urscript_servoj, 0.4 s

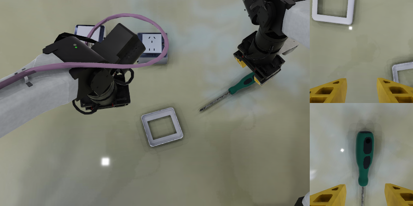R joints 11 109 84 -61 4 67, 366 -249 84, 9 -6 -99, -83 -56 -4, 42. L joints -42 98 76 -57 -13 -47, 287 99 118, 30 2 -95, 11 -99 1, 33. Camera -22 4 730, 43 -1 -90, -3 -100 0
servoj([0.1977, 1.9014, 1.4681, -1.0645, 0.0743, 1.1751]) # right
rq_move(141) # right
servoj([-0.7333, 1.7055, 1.3336, -0.9870, -0.2242, -0.8267]) # left
rq_move(166) # left

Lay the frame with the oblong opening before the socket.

servoj([0.1711, 1.7753, 1.3756, -1.0604, 0.1120, 0.9826]) # right
rq_move(139) # right
servoj([-0.8756, 1.8287, 1.4219, -1.0512, -0.2051, -1.0686]) # left
rq_move(169) # left
